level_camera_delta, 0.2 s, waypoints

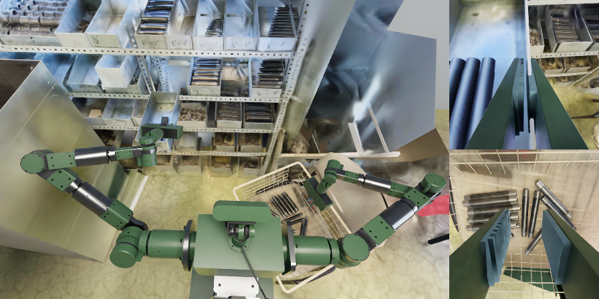R 444 1244 466, 0 100 1, 42 1 -91, 27. L -248 880 688, 7 67 74, 100 0 -9, 3. Camera 1463, 0 84 54, 100 1 0

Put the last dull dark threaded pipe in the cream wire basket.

R501502500501500500501 L500498508499500500497
